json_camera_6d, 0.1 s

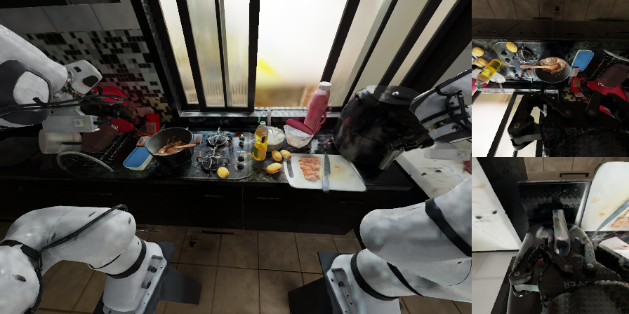R 782 -38 756, 6 32 95, -100 -2 7, 68. L -408 -124 570, 8 24 97, -100 2 7, 87. Camera 717, -4 -70 -71
{"right": {"position": [0.782, -0.038, 0.756], "rotation": [-0.044, 0.947, -0.319, -0.997, -0.024, 0.067], "gripper": 0.068}, "left": {"position": [-0.408, -0.124, 0.570], "rotation": [0.004, 0.971, -0.241, -0.997, 0.023, 0.075], "gripper": 0.087}}

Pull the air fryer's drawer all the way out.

{"right": {"position": [0.784, -0.034, 0.771], "rotation": [-0.045, 0.947, -0.317, -0.997, -0.023, 0.073], "gripper": 0.068}, "left": {"position": [-0.408, -0.124, 0.570], "rotation": [0.004, 0.971, -0.241, -0.997, 0.023, 0.075], "gripper": 0.087}}
